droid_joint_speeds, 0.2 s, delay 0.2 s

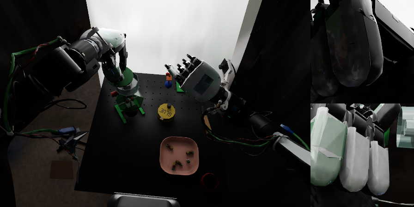R joints -28 -73 90 -34 76 -65, 547 -51 237, 34 78 -53, -1 -56 -83, 31, tips 38 100 70, 40 44 75, 24 75 5, 40 72 -8, 55 71 -20. L joints -19 -66 60 45 56 9, 502 99 271, -1 -51 -86, 100 -5 1, 14, tips 19 -91 79, 18 -50 80, 14 -73 18, 31 -74 7, 48 -74 -3. Camera 138 -16 740, 51 3 -86, 7 -100 1

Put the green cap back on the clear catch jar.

[0.00, 0.00, 0.00, 0.00, 0.00, 0.00, 0.62, 0.000, 0.000, 0.000, 0.000, 0.000, 0.000, 0.000, 0.000, 0.000, 0.000, 0.000, 0.000, 0.000, 0.000, 0.000, 0.04, -0.06, 0.09, -0.06, -0.05, 0.01, 1.00, 0.000, 0.000, 0.000, 0.000, 0.000, 0.000, 0.000, 0.000, 0.000, 0.000, 0.000, 0.000, 0.000, 0.000, 0.000]
